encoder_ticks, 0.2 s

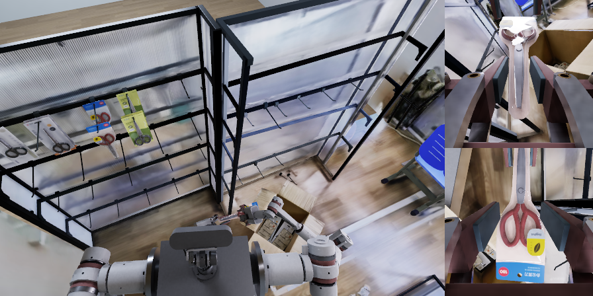R joints 123 -58 -129 -120 47 92 -54, 345 -173 642, 31 32 -89, 88 26 40, 48. L joints -75 -81 150 -104 -6 18 46, 342 -94 603, 41 -86 -31, -85 -23 -48, 26. Camera -124 -36 1995, 57 -4 -82, -5 -100 1
3445,1389,577,679,2579,3100,1438,48,1192,1125,3756,861,1978,2252,2567,26

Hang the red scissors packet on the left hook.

3421,1495,636,658,2653,3068,1401,56,1199,1147,3752,846,1975,2245,2564,0
